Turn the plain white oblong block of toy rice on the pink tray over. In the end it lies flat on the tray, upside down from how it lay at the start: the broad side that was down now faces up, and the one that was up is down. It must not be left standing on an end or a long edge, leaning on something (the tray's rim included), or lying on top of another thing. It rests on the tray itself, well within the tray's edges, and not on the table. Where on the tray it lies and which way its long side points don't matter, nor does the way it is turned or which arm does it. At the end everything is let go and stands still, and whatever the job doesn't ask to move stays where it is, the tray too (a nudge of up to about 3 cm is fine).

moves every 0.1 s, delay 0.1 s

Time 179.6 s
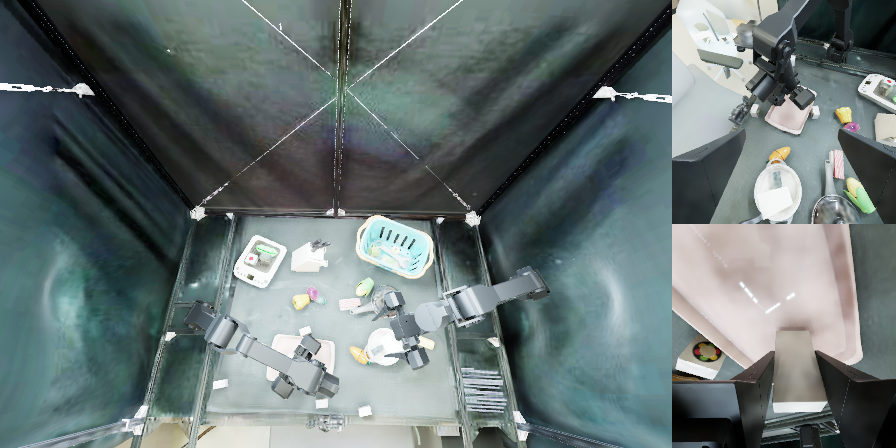C563 R469772258473595517444500417033 L533707269426564476469500595086

R502497499489500484490
R502497499489500483490
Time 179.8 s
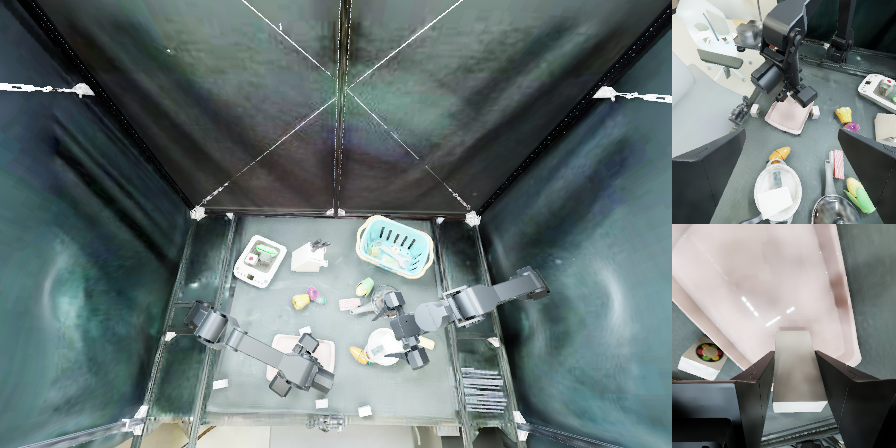C563 R469771258484598510444499417033 L533707269426564476469500595086

R502497499489500484490
R502498499488500484490
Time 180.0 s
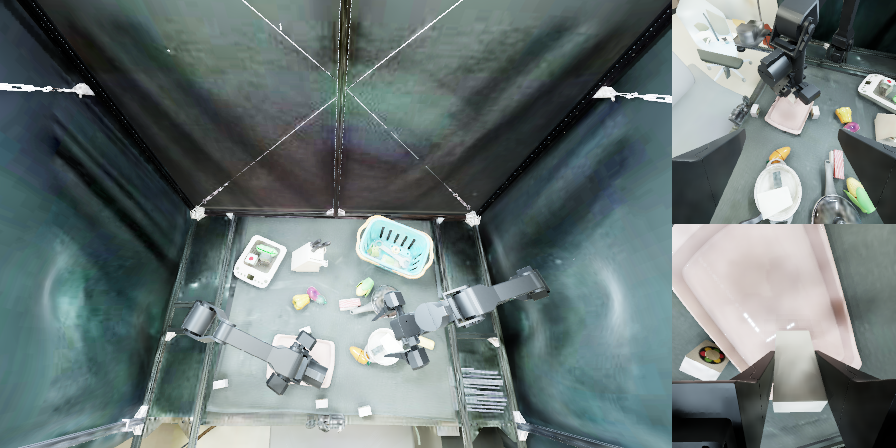C563 R470770258495600503444500417033 L533707269426564476469500595086

R502499499489500484490
R502499498489501483490
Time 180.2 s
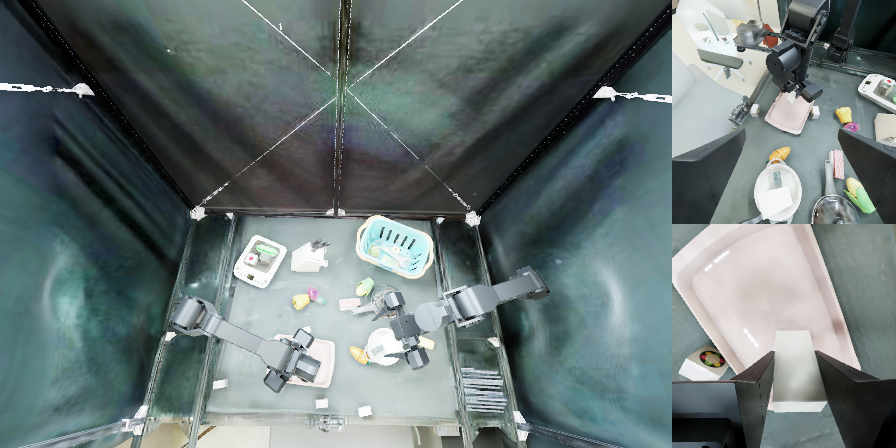C563 R470770258504600496444499417033 L533707269426564476469500595086

R501499498489501484490
R501499498489500484490
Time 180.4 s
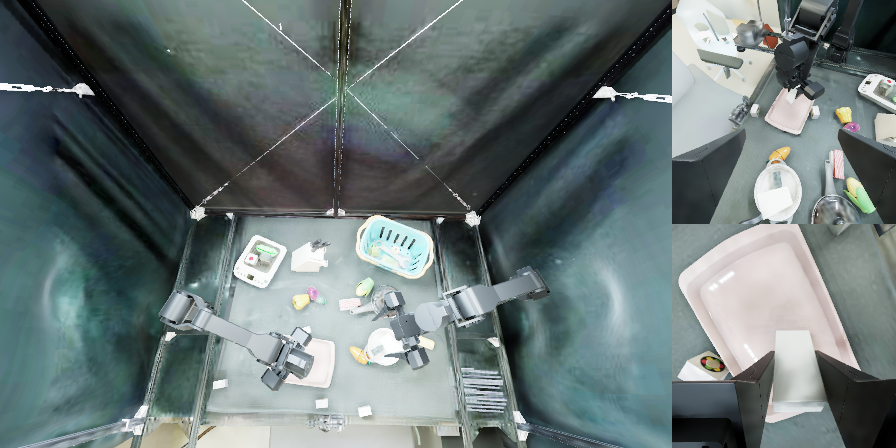C563 R470769257518597487444499417033 L533707269426564476469500595086

R501500499489500484490
R501500499489500484490
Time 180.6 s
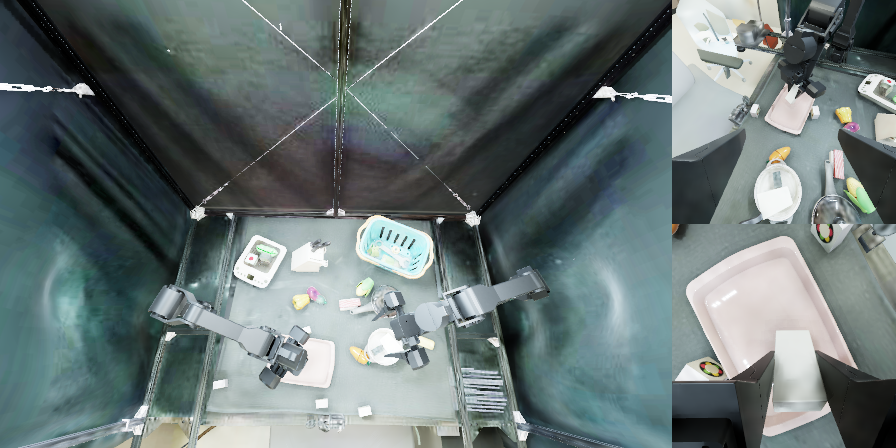C563 R470769257529594480444499417033 L533707269426564476469500595086

R501500499489501483490
R502500499488500483490
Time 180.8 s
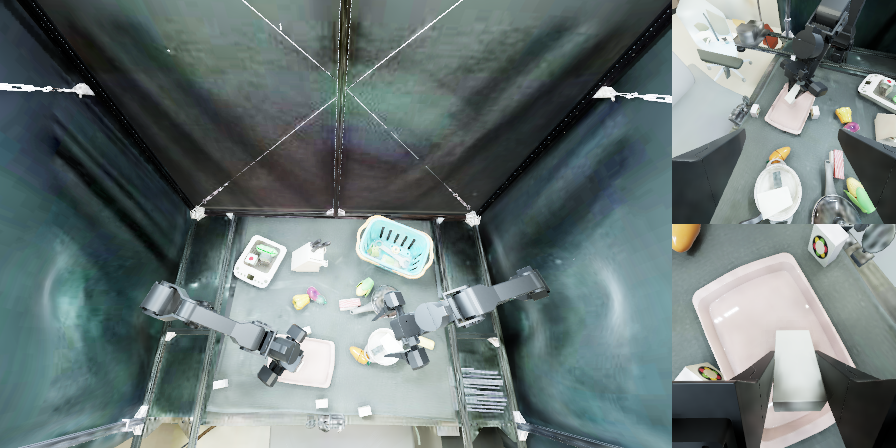C563 R471769257539588473444499417033 L533707269426564476469500595086

R501502499488500484490
R501502499489500484490
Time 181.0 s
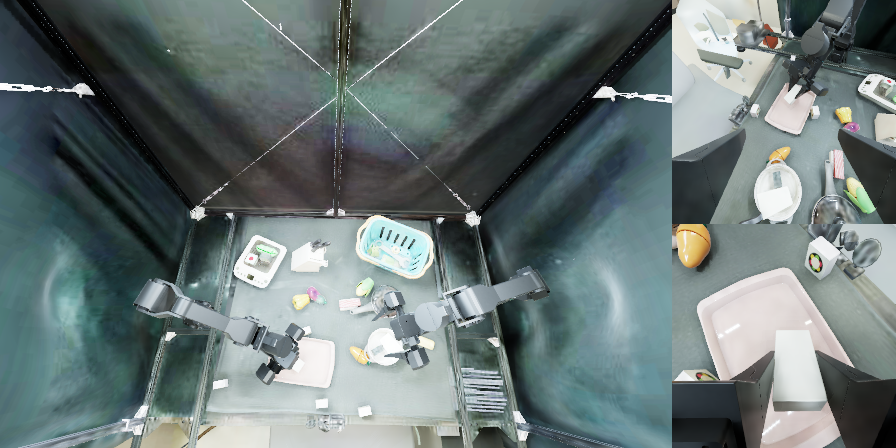C563 R471769257549580466444499417033 L533707269426564476469500595086

R501503499489501484490
R501504499489500484490
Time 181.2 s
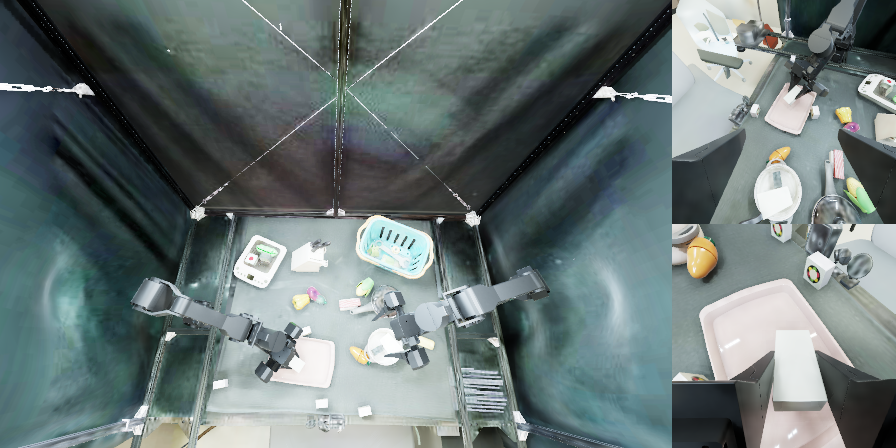C563 R471770257558571460443499418033 L533707269426564476469500595086

R500502500493500490490
R499503500495500492490
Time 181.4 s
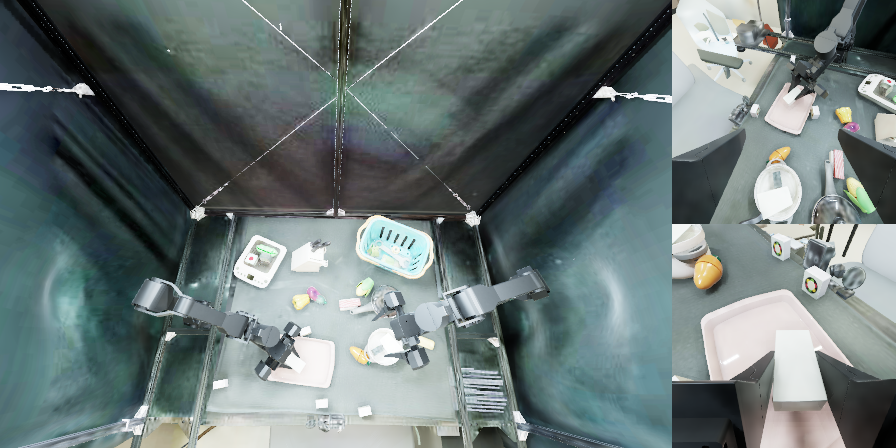C563 R471770257565561455443499418033 L533707269426564476469500595086

R500503499495500492490
R500504499494500491490
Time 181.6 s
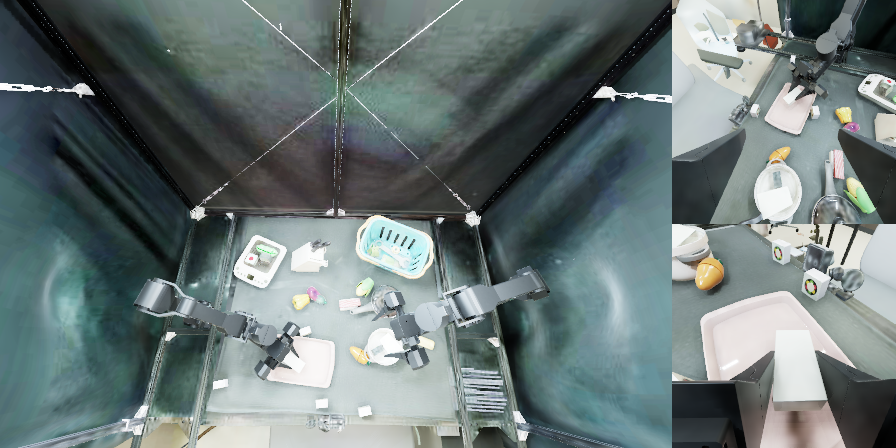C563 R471771257567557453444499417033 L533707269426564476469500595086

R501502499495501493490
R499504500497500495490
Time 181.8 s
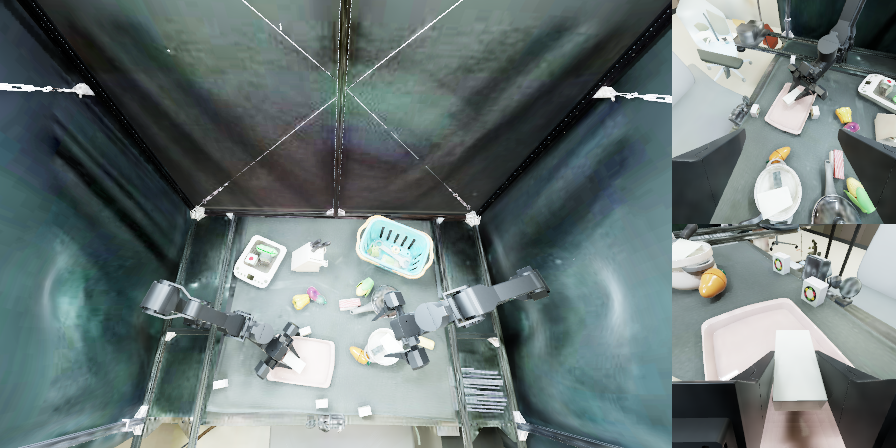C563 R471772257571551451443500418033 L533707269426564476469500595086

R499504500497500496490
R499505500497500497490
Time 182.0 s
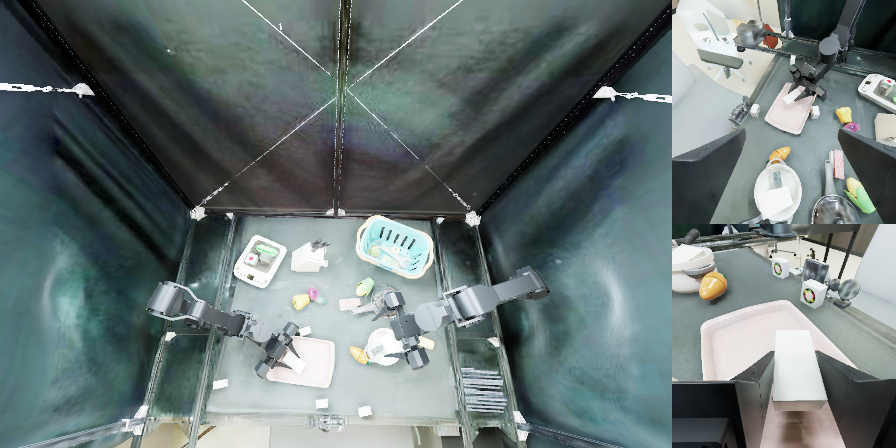C563 R471772257572547450443500418033 L533707269426564476469500595086

R500505500498500497490
R500504500
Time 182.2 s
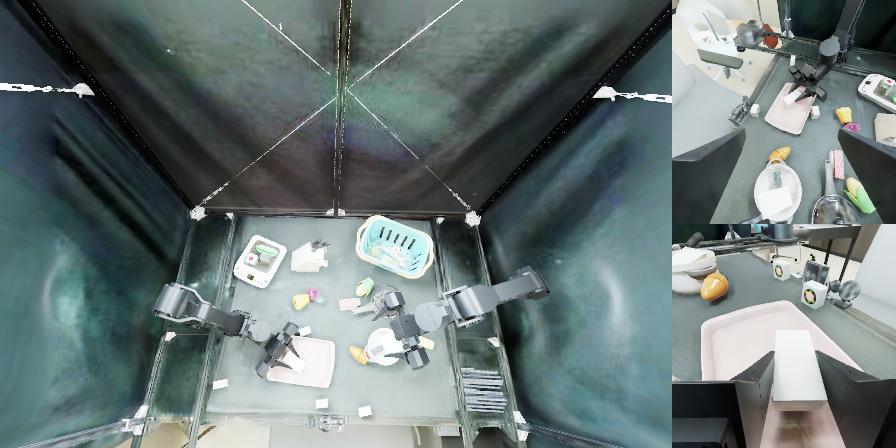C563 R471773257574545449443499417033 L533707269426564476469500595086

R500504500
R500504500
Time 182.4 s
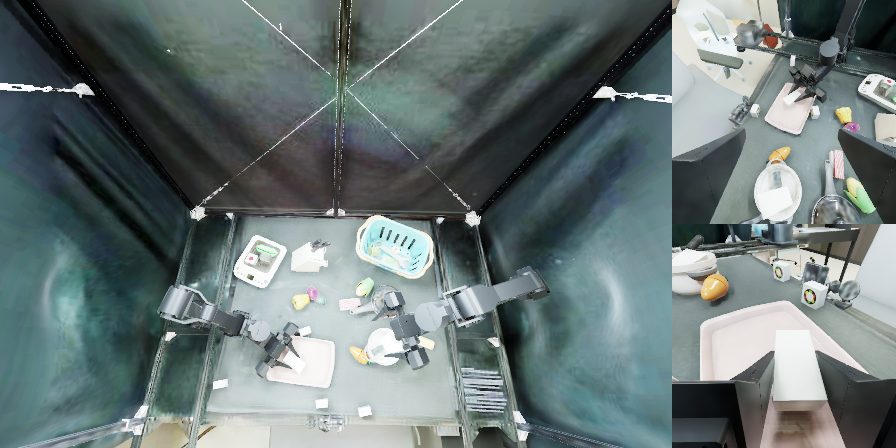C563 R471774257574543449443500418033 L533707269426564476469500595086

R500505500
R500503500
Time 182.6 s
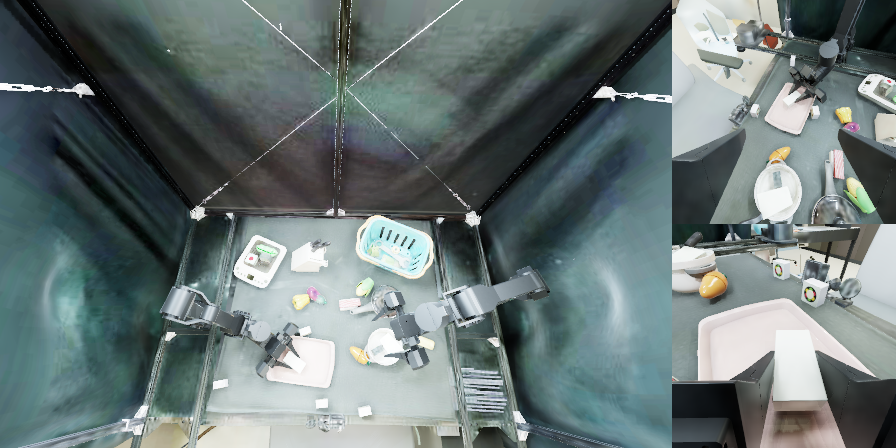C563 R471775257574544449443500418033 L533707269426564476469500595086

R500502500
hold
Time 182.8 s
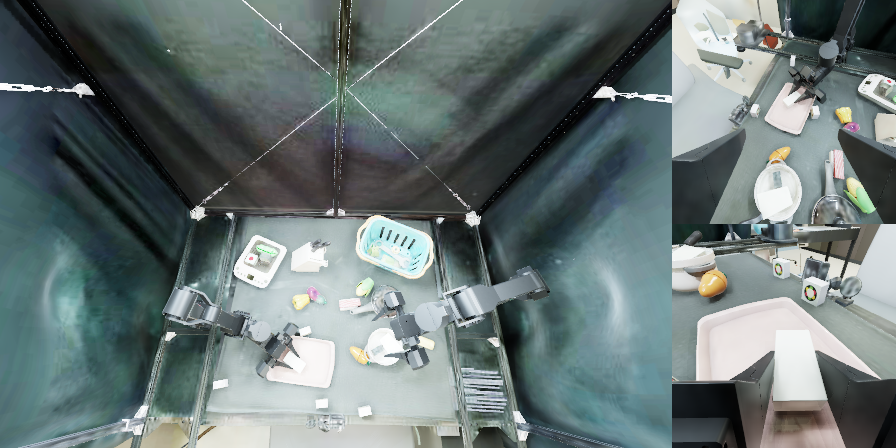C563 R471775257574544449443500418033 L533707269426564476469500595086

hold
hold
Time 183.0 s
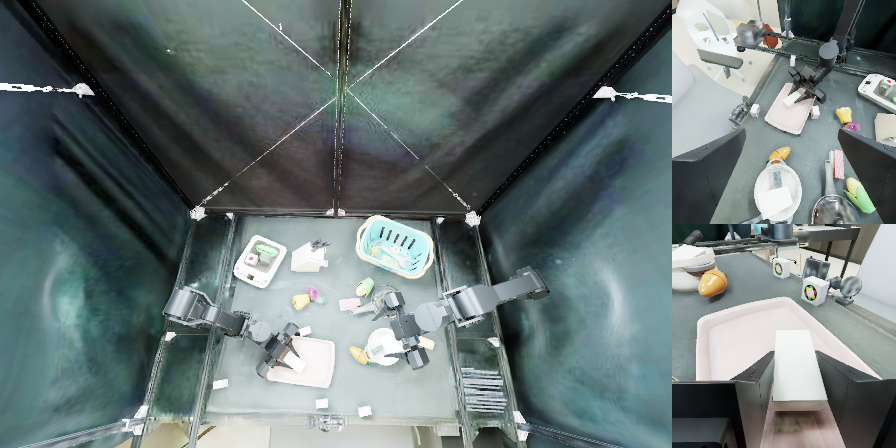C563 R471776257574544449443500418033 L533707269426564476469500595086

R499500500499500500524
R500499499499500500524
R499497500500500501523
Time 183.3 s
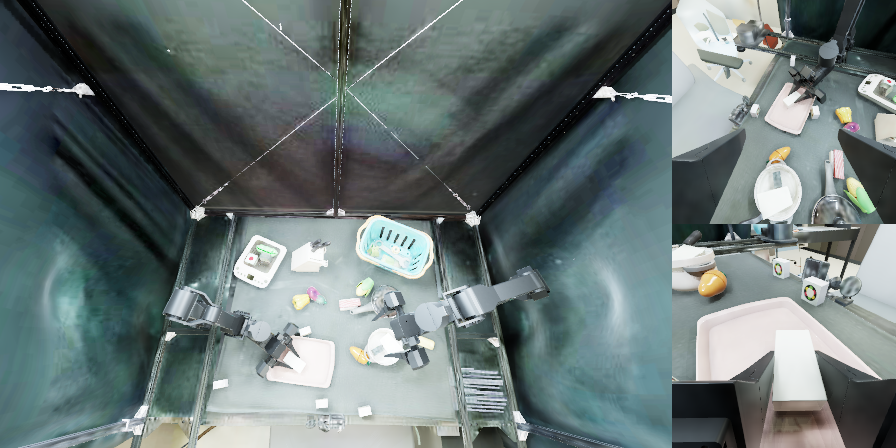C563 R471776257574543449443499418033 L533707269426564476469500595086

R499494501501500501500
R498490501503500503500
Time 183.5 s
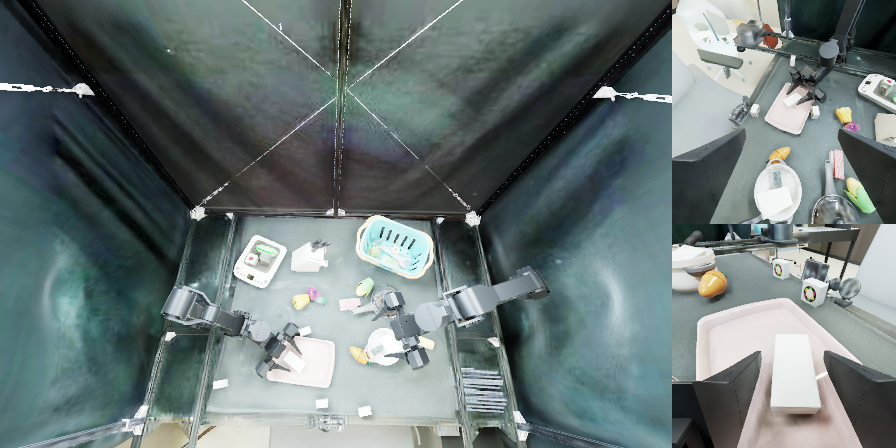C563 R471775257574544449443499418057 L533707269426564476469500595086

R498487501504500505500
R498486501505500507500
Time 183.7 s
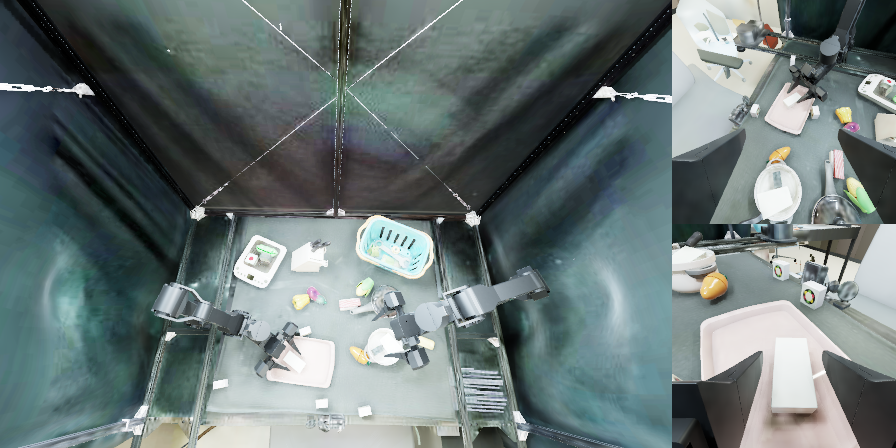C563 R470772257573547449443499418055 L533707269426564476469500595086

R498486502505500508500
R498491501504500505500
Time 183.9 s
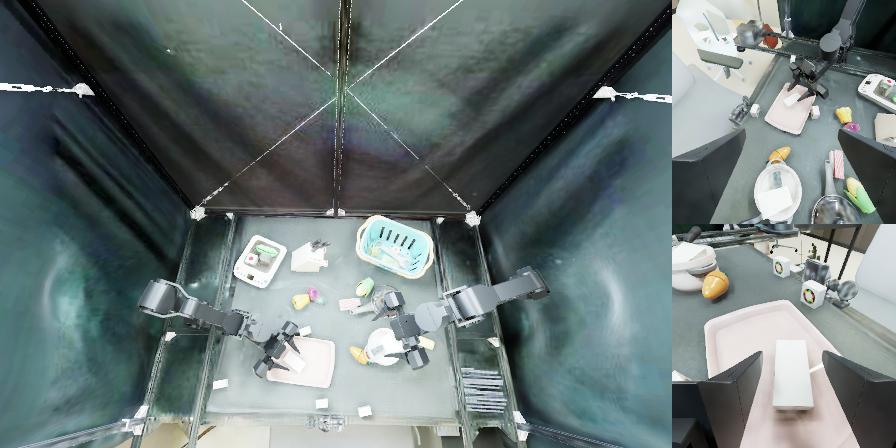C563 R470770257570552451444499417055 L533707269426564476469500595086

R498491501504500505531
R498489502505500506531
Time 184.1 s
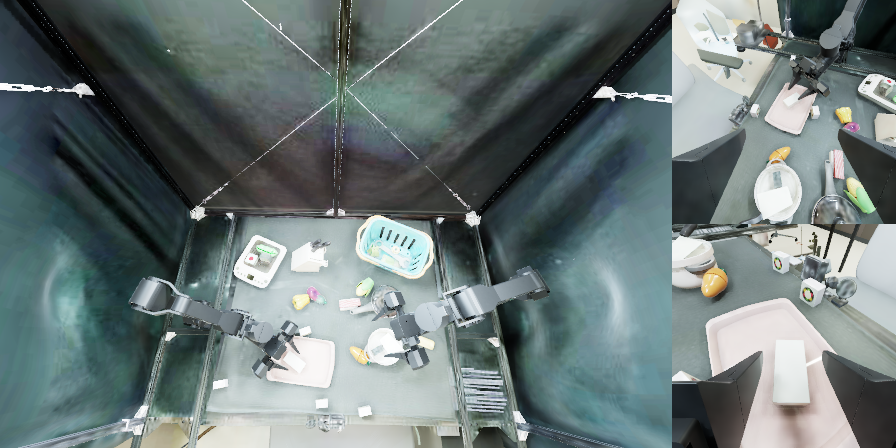C563 R470768257568556452444499418062 L533707269426564476469500595086

R499491502503500505518
R498491501503500504500
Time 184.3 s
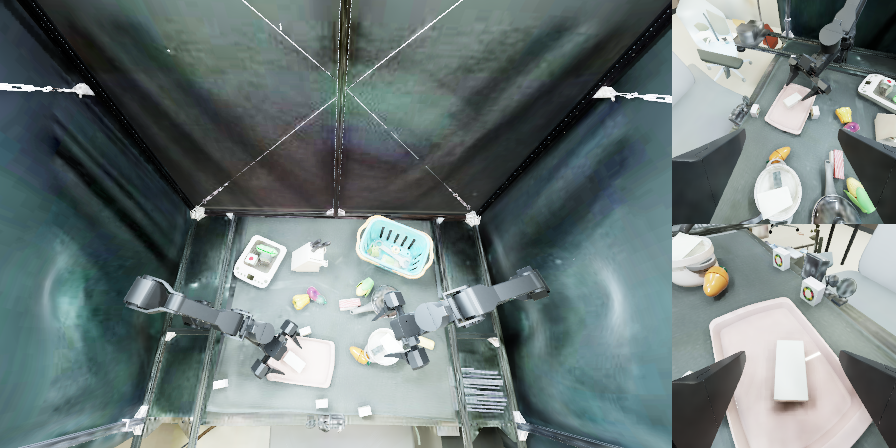C563 R469766258565561455444499417088 L533707269426564476469500595086

R499488501503500505500
R499491501502500503500
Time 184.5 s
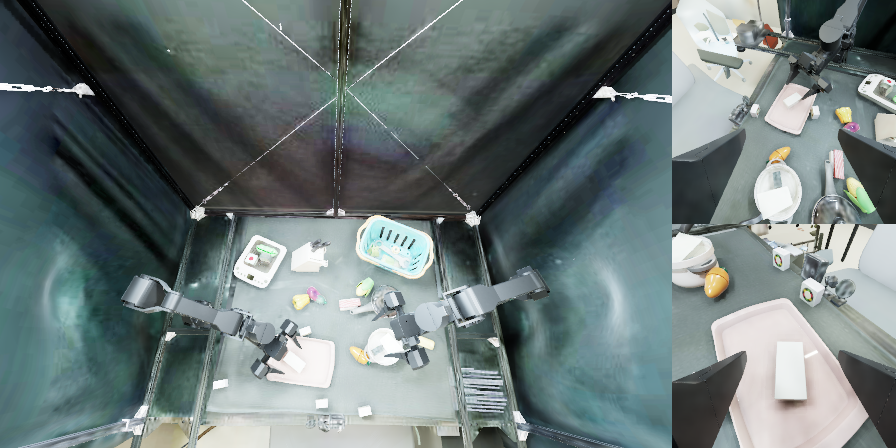C563 R469764258564563455444499417086 L533707269426564476469500595086

R499497500
hold
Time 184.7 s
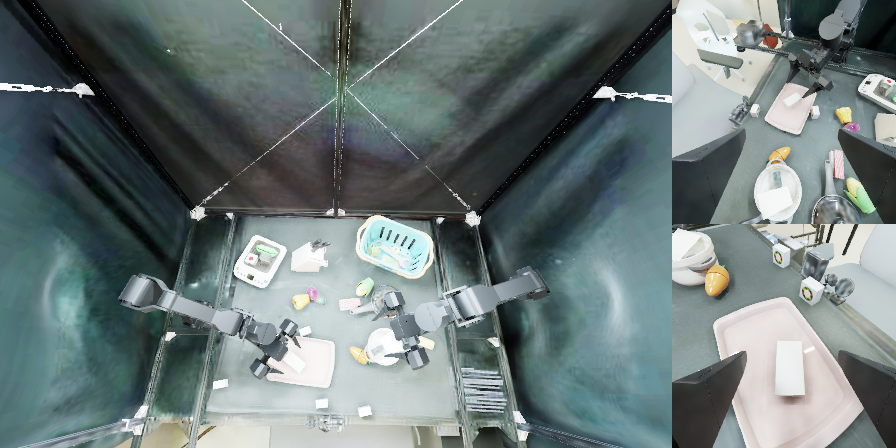C563 R469763258562565456444498417086 L533707269426564476469500595086

hold
hold
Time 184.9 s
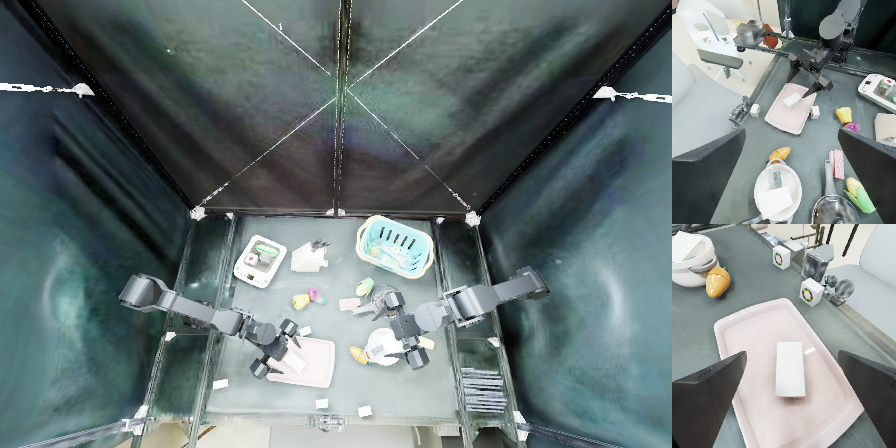C563 R469762258563565456444499417086 L533707269426564476469500595086

hold
hold
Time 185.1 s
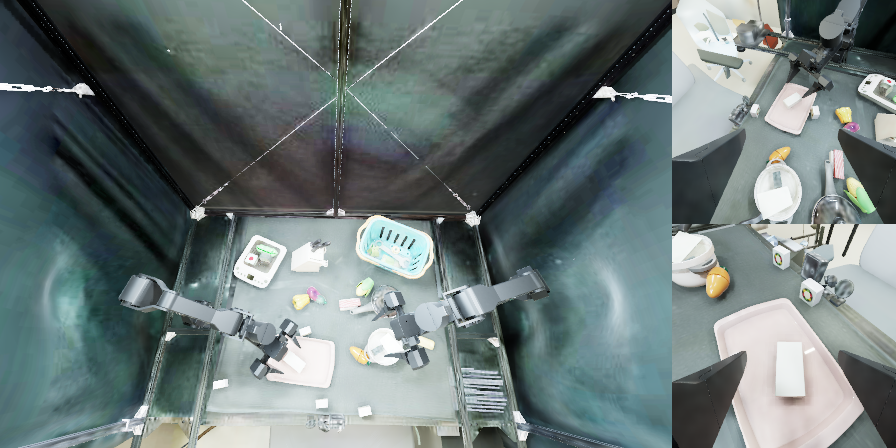C563 R469762258563565456444499417086 L533707269426564476469500595086

hold
hold
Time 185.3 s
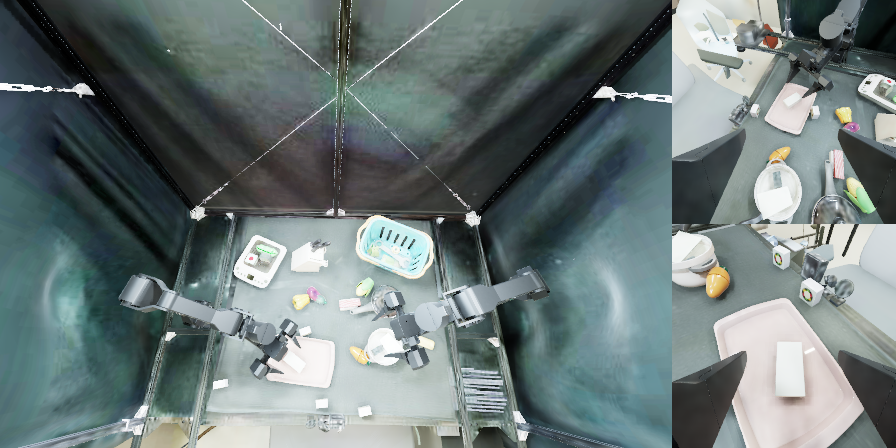C563 R469762258563565456444499417086 L533707269426564476469500595086

hold
hold
